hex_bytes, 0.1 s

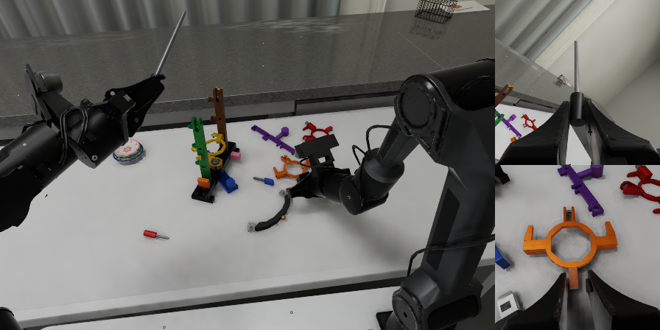R 112 570 529, -28 67 69, 92 0 39, 16. L -141 237 394, 55 -11 83, 54 -71 -45, 15. Camera 582, -3 70 72, 100 4 0

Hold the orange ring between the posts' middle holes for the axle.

8057FC806800800800D6B800800800800800800FFF
